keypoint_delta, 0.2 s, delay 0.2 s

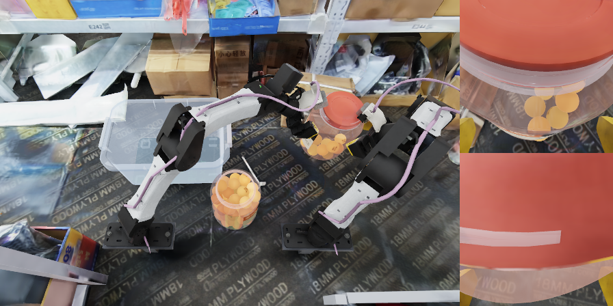R 398 708 472, -46 78 43, 68 0 73, 93. L 254 681 526, 81 59 6, 6 3 -100, 92. Camera 1011, 0 86 50, 100 0 0

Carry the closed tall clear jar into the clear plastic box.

R439445523475475492467484510 L468451499498490480514492489
